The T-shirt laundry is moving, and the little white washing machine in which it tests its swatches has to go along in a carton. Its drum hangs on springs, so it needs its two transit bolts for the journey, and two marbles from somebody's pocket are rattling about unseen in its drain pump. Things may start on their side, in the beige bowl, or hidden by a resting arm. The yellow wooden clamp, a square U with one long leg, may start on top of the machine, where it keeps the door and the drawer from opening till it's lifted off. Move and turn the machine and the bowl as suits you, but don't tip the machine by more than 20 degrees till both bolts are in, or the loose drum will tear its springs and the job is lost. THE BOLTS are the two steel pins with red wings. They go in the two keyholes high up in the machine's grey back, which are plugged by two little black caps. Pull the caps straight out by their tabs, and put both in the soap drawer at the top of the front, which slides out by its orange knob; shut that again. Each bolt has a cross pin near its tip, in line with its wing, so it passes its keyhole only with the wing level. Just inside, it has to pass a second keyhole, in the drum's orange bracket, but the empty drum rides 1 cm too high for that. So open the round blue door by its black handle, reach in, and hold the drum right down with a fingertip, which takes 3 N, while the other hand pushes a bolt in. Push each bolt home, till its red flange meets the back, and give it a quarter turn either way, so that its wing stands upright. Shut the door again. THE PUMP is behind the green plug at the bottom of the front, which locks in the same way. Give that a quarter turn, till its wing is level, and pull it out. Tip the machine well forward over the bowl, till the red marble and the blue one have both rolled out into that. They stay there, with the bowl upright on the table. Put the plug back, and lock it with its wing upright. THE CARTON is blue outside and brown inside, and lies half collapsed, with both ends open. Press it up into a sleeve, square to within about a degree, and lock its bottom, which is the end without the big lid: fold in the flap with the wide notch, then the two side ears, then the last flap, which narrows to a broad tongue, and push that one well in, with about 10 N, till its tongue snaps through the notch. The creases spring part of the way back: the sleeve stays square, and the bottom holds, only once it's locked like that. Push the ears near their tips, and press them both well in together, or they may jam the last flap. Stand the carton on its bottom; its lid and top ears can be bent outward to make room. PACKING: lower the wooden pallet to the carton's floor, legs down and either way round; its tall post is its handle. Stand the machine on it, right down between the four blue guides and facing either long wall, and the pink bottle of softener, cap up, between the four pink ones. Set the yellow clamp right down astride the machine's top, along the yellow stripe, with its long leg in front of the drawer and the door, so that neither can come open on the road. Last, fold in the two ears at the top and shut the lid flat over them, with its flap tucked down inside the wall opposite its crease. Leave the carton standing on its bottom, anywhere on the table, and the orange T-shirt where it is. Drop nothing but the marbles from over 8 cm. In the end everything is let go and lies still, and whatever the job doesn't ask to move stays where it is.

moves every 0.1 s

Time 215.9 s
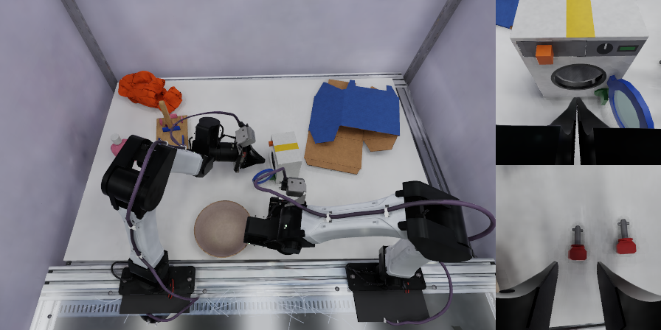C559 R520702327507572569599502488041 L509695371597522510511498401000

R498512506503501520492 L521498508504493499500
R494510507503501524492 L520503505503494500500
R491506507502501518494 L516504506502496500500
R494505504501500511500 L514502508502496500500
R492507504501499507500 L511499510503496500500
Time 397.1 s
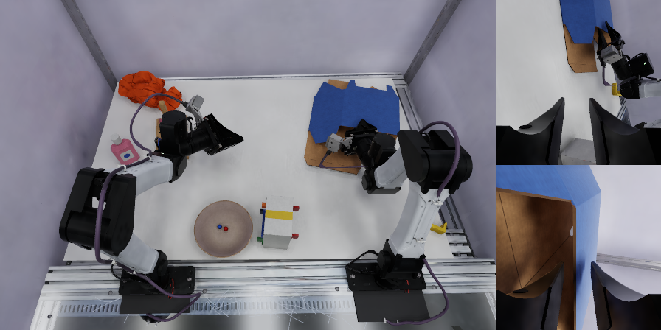C559 R588699409482521596505403522027 L489675378576525559548416474027

R500500503
R499501502
R499501502
R499501502
R499500502
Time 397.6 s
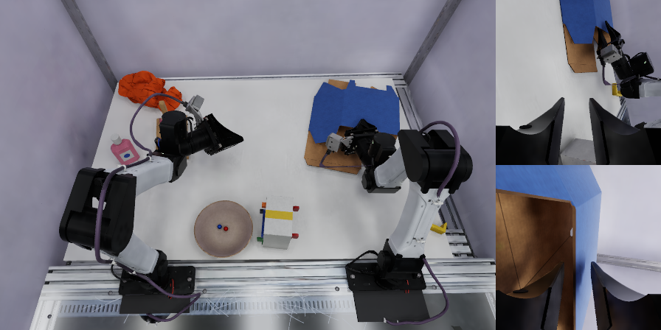C559 R588699409482522596505403523027 L489675378576525559548416474027

R499500501500499500489
R500500501500499500489
R500500500501499500492
hold
hold
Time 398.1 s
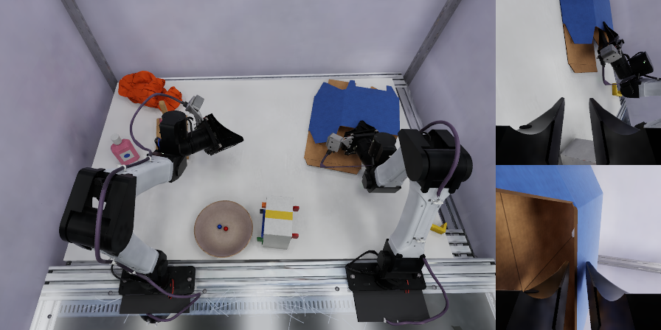C559 R588700410481522596505403524016 L489675378576525559548416474027

R499497500
R500494501502500499493
R500493501503500499493
R500487501505500499493
R500483501508501499500
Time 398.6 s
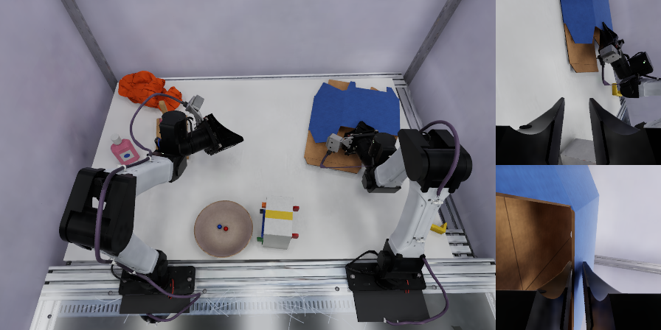C559 R588699410481521596503402522008 L489675378576525559548416474027

R500482501508501499492
R500484499508501499494
R500490498505501499500
R500494497504501499500
R500494497503501499500
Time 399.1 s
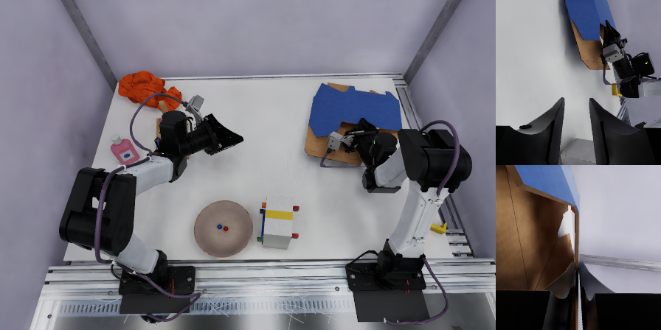C559 R588696411481515597503401516002 L489675378576525559548416474027

R500494497503501499500
R501494497503501499499
R501494497503501499499
R501494497
R500495498
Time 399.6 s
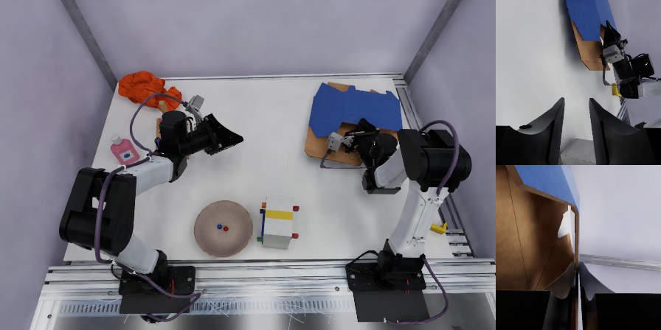C559 R588695410481514597502401515002 L489675378576525559548416474027

R501496499
R501497500
R501498500
hold
hold
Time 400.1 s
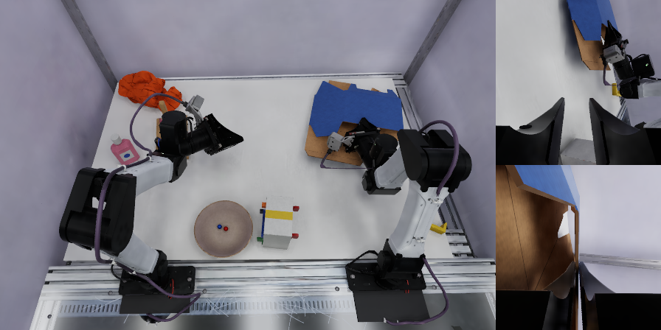C559 R589694410482513598502401513002 L489675378576525559548416474027

hold
hold
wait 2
R487497498500506501499
R474494495501512501499
R463493493502517501499
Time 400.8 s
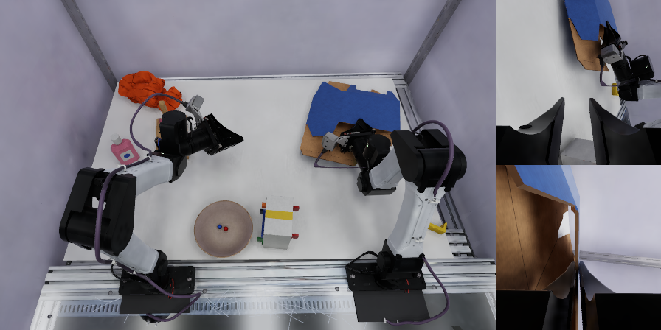C559 R583695409486513598501401514002 L489675378576525559548416474027

R461492492503521502499
R472492493504526502499
R480492496504530502499
R480495500505531502499
R479502500503530502499
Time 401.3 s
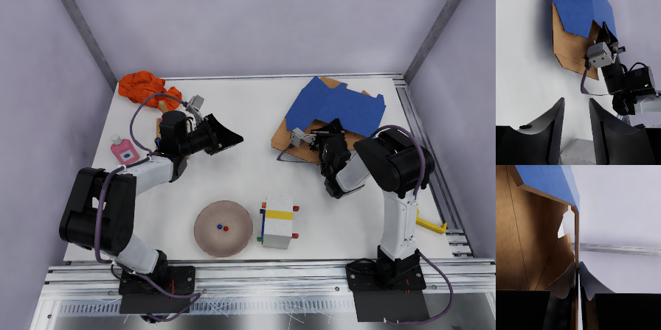C559 R564690407507507600502400507002 L489675378576525559548416474027

R478509499501530501499
R477512499500530500499
R479514498499531498499
R482516496498531497499
R492516493497526497499
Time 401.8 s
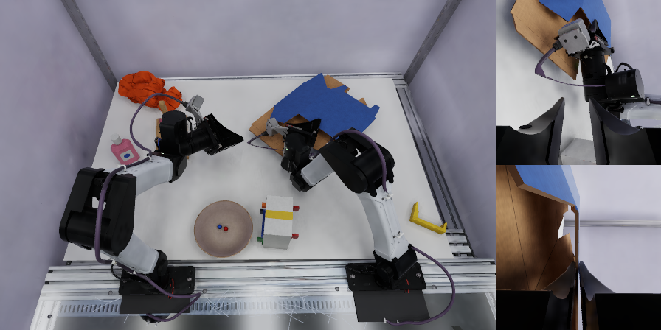C559 R551692408536503593503400501002 L489675378576525559548416474027

R495515495497519497499
R496512497497513498499
R494510500498508499499
R493511502498504499499
R493514502498501499499
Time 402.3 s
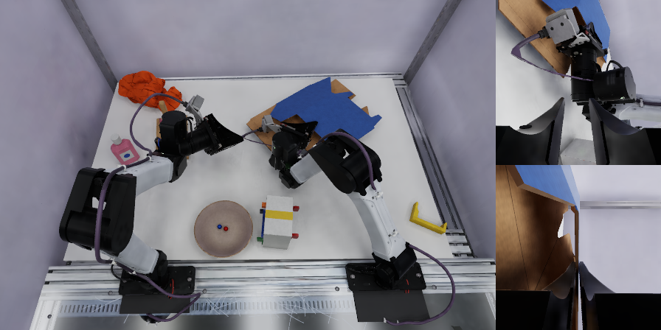C559 R550694407548502588503400501002 L489675378576525559548416474027

R495514502
R496514502
R496512502
R496512503
R496512503499500500499
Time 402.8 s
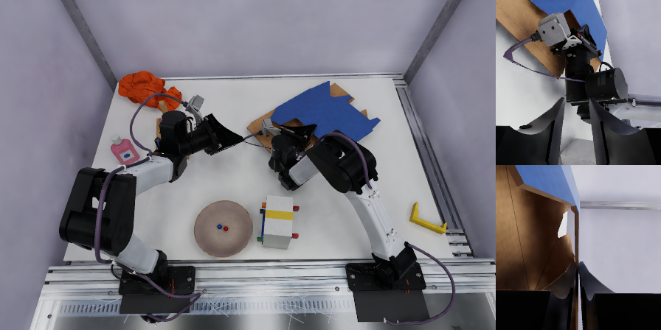C559 R550698407548503588502400502002 L489675378576525559548416474027

R496510503
R496506503
R496504503
R496504503
R496504503
R496504503
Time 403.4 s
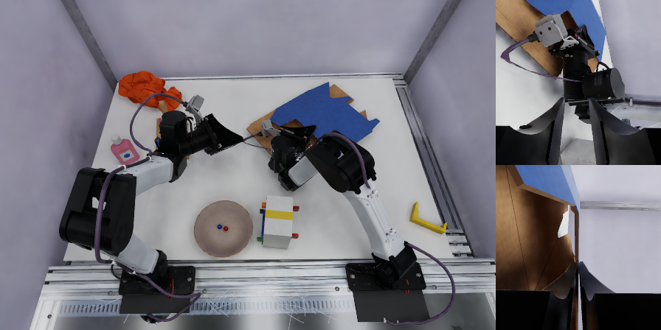C559 R549699407548503588501400502002 L489675378576525559548416474027

R497504502
R498504501
R499504499
R499503499
R499502499
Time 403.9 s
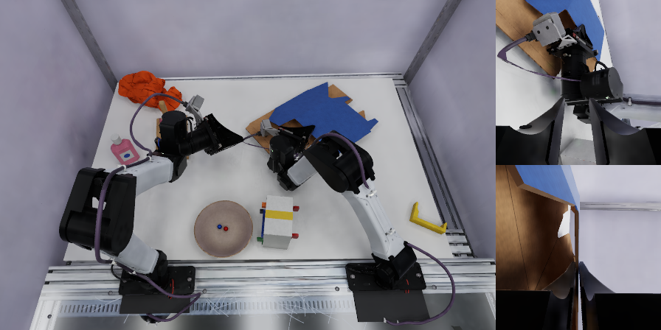C559 R549700407548503588502400502002 L489675378576525559548416474027

hold
hold
hold
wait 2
R501501500500500500525
R501503500500500500525
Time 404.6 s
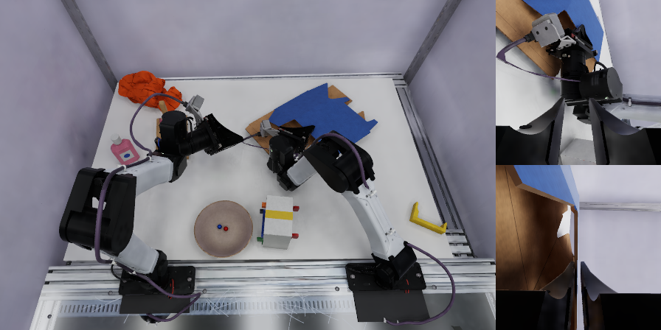C559 R549700407548503588502400503015 L489675378576525559548416474027

R500503500500500500521
R500503500
R500502500
R500502500
hold
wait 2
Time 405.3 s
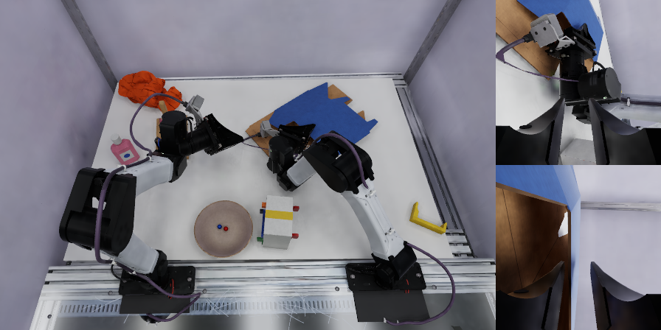C559 R549701407548504588501400503026 L489675378576525559548416474027

R496500494500501500500
R491500488500503500500
R483500483498502499500
R476500481497501498500
R480491485495499496500
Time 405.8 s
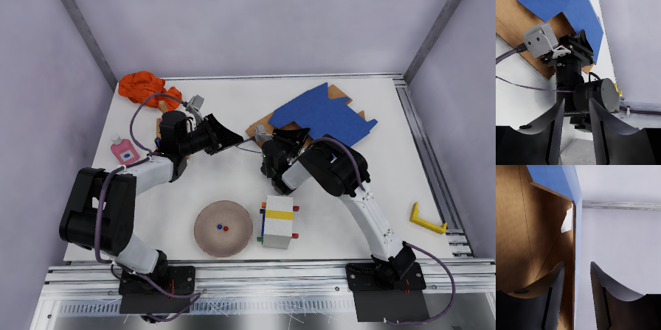C559 R543701403548504588501400504026 L489675378576525559548416474027

R487479490494499495500
R494464497497496501500
R495449502500493509500
R498440502504489515500
R500441502506487518500
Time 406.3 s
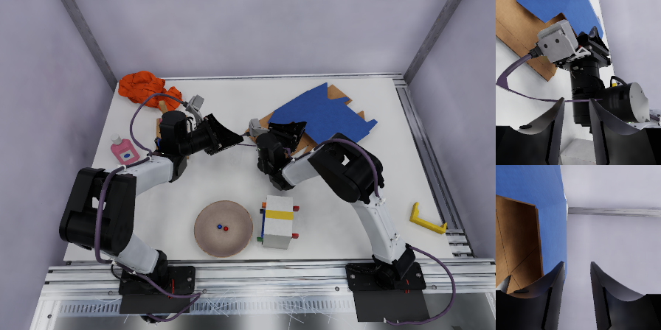C559 R539688402542507591507400504026 L489675378576525559548416474027

R502457500504488515500
R509469499502488514500
R516475498501487514500
R522480498500485516500
R521479500501483520500
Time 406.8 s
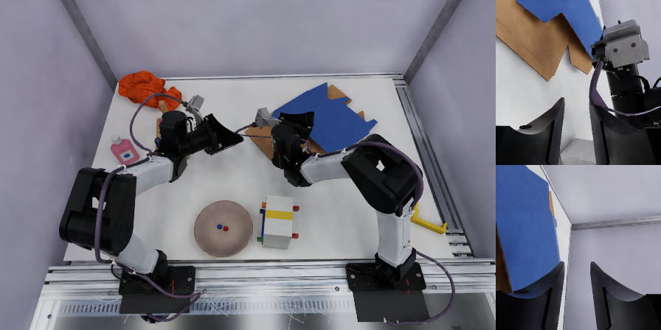C559 R543676401528509596525403502026 L489675378576525559548416474027

R516483501500480522500
R512489501499478522500
R511496500497477522500 L505493510501494494500
R510499499496477522500 L511486520502488489500
R508500498495478521500 L523492525500484485500
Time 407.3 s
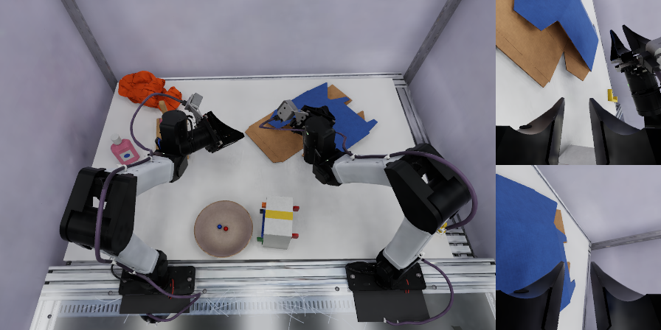C559 R551672402506514599547413510026 L491672380575520563545414475027

R505500497495479520500 L533505525497483484500
R502501496495480518500 L533514523494484484500
R502503495494481516500 L531516523494483484500
R502503494494481516500 L530512525496482483500
R503502493494482515500 L529508525498482484500
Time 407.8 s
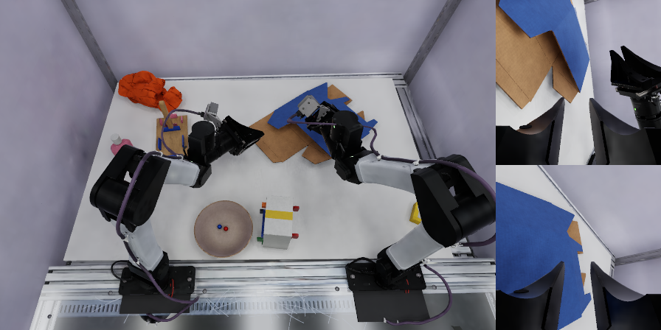C559 R556672403486519597561424524026 L506680385568516572534406489027

R503501492494482515500 L532506526499483483500
R503501491493482515500 L532504527499482483500
R502502491493482515500 L530503527500482483500
R502502490493482515500 L530507525499482483500
R501502489492481515500 L530510523499483484500
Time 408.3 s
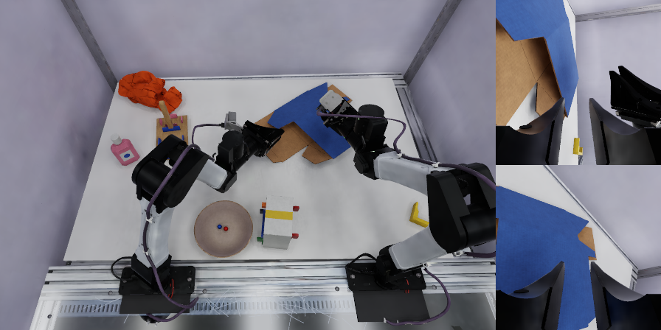C559 R560672404469521592568438538026 L521686392559509580519402497027

R500502488492481514500 L529511523499483484500
R501499488491480515487 L528514524500482484500
R501495489491479516487 L527515524500481484500
R499491491493481514490 L518512521500484486500
R497489493494482514486 L514516514500489491500
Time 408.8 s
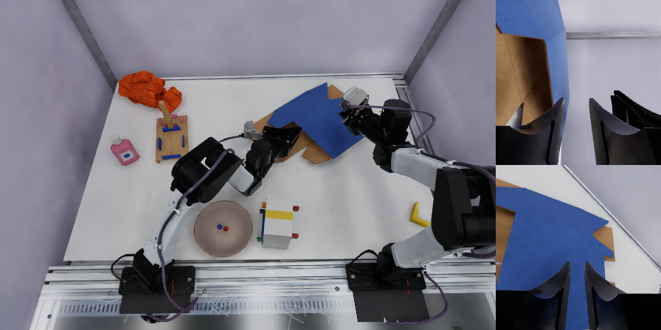C559 R566674403451524584570454554010 L536692398548502588503400500027

R495493492493482512487 L509516509500494495500
R497497491492483511494 L510517507501497497500
R498500492492486509500 L509517505
R500501491490484510500 L506519504501499499500
R500501491489483511500 L504518502
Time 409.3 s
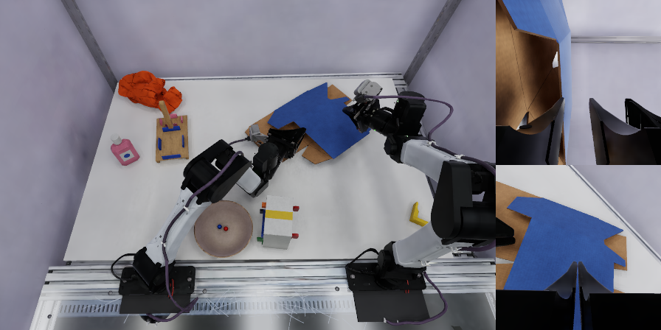C559 R567672403438524574566466567000 L539697400546500589500400500027

R502501491489483511500 L504517502
R502501489488483512500 L502513501
R499502487487482512500 L501509500
R499501487487482512500 L500505500
R500501486485480512500 L499504500
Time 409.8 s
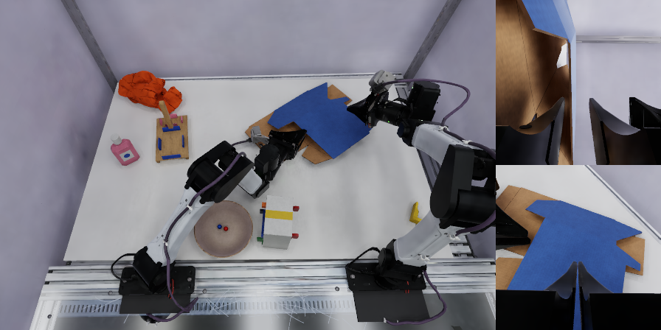C559 R570672404425525562559483579000 L540699401546500589500400500027

R499502484483478513500 L499505500
R497502484486482510500 L499505500
R495503481490487508500 L499505500
R492503478494491507500 L499505500
R493500482497493505500 L499503500
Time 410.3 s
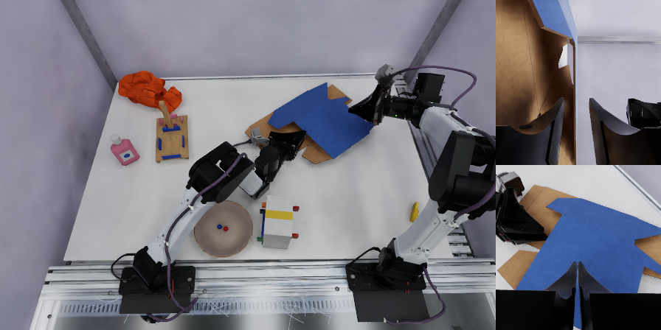C559 R571673403417527549550497587000 L540700401546499589500400499027

R495497486499494505500
R496497488500495504500
R497496490500496504500
R498497493501497502500
R498498495
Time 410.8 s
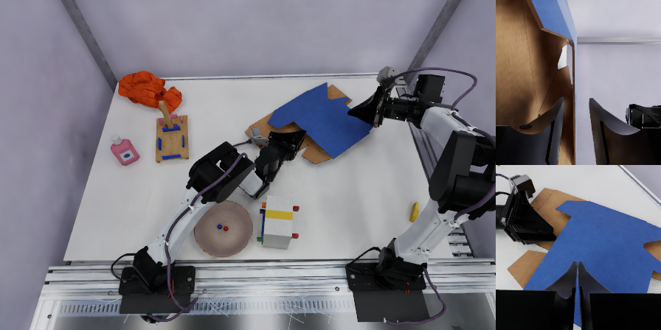C559 R570672400414524545546499589000 L540700401545499589499400499027

R499499497
hold
hold
hold
hold
L506505502497501503500
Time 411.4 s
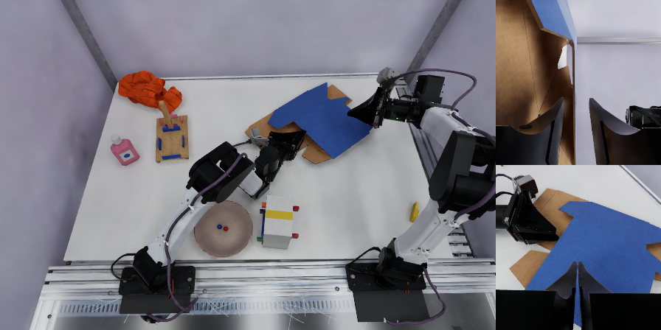C559 R570673399413524544545500589000 L540700401545499589499400499027

L511509504496502505500
L511510504495502505500
L512510505496501504500
L511511504497501504500
L512510505498501503500
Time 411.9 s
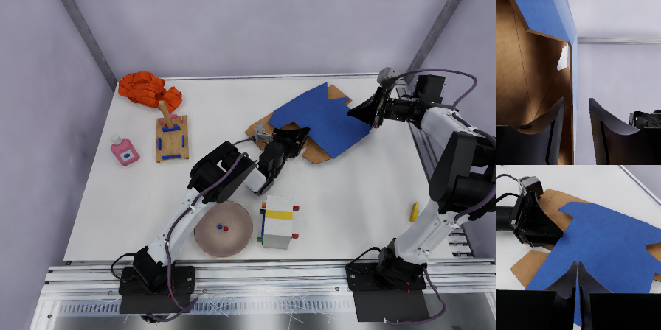C559 R570672399413524544545499589000 L544700403546500589501400500027

L510509505498501502500
L508507504498501502500
L508504504499500501500
L509501504500500501500
L507501503
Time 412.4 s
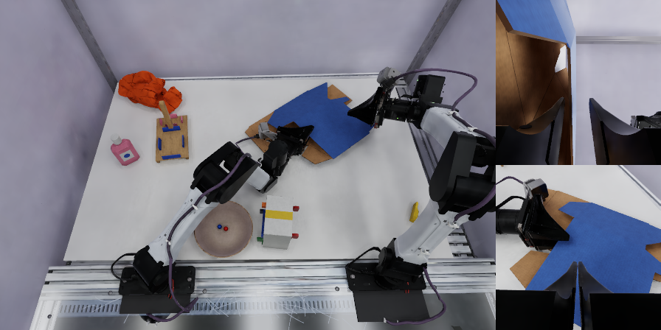C559 R570672399413524544545499589000 L547699405546499589499400499027

L504503501
L501506500498500502490
L500507500498500502490
L500506501498500502492
L500505500
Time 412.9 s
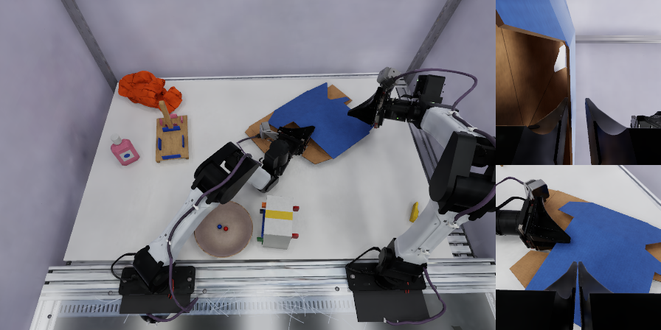C559 R570672399413524544545499589000 L548700405546499589500400499018

L500504500
L500503500
L500501501500500501482
L500500500500500500482
L500500500500500500489
